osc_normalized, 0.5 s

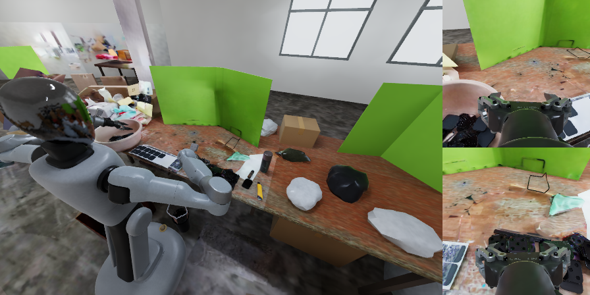R 516 -245 110, 67 1 -74, 1 -100 0, 99. L 534 430 247, 74 -35 -57, -41 -91 3, 101. Camera -187 -651 904, 72 27 -63, 36 -93 1

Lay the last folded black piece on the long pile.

[-0.042, -0.002, 0.044, 0.000, 0.001, 0.001, -1.00, 0.000, 0.000, 0.000, 0.000, 0.000, 0.000, -1.00]
